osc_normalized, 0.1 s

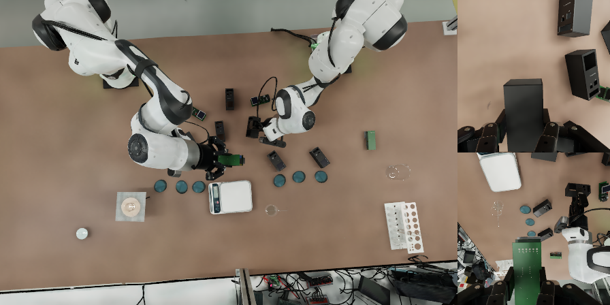R 497 -32 496, 6 61 -79, -100 10 0, 35. L 320 106 71, -13 -48 -86, -19 -84 50, 44. Camera 584 -39 1525, -11 1 -99, 7 100 0

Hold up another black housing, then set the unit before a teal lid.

[0.000, 0.000, 0.000, 0.000, 0.000, 0.000, 1.00, 0.003, 0.011, -0.019, -0.079, 0.019, -0.004, 0.89]
